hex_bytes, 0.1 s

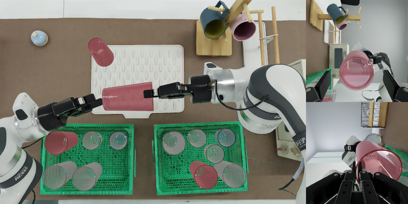R -4 540 80, -99 7 -9, 7 100 1, 7. L -146 577 70, 93 0 36, 0 -100 0, 87. Camera 879, 2 99 11, 100 -2 0

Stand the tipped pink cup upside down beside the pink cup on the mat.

80780B8077FD80F7FFFFF7FF7FF812800800800013
